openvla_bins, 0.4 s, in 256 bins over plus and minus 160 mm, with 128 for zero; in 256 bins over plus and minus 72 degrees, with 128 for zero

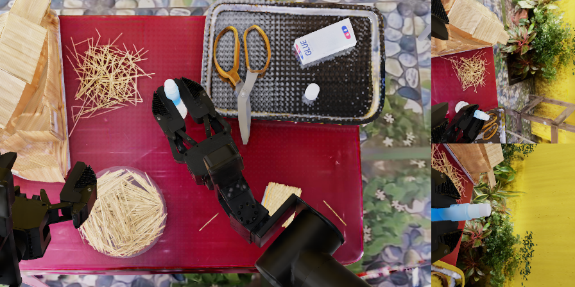R -72 -86 1077, -49 -81 31, 87 -48 12, 15. L -224 15 893, 12 -62 77, 99 14 -4, 82. Camera 1108, 0 -23 -97

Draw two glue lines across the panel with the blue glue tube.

127 134 147 128 128 128 1 128 128 128 128 128 128 255
